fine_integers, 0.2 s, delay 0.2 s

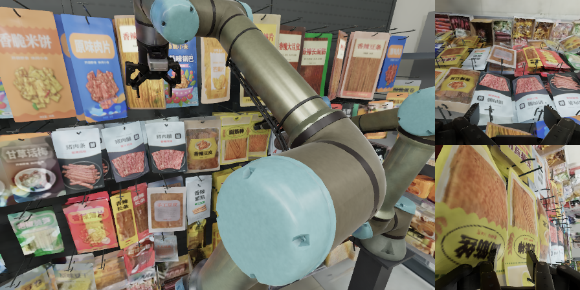R 479 5 1036, 52 77 -37, -83 56 0, 44. L 307 485 1229, 51 1 -86, -2 100 0, 88. Camera -380 558 1317, 87 -35 -35, -38 -93 0
47859,485,103592,-9346,17769,6366,4355,30700,48547,122861,-236,26012,71,8760

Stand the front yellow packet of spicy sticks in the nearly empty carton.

49655,2247,102591,-9342,17772,6370,4415,30699,48549,122853,-253,26012,80,8760
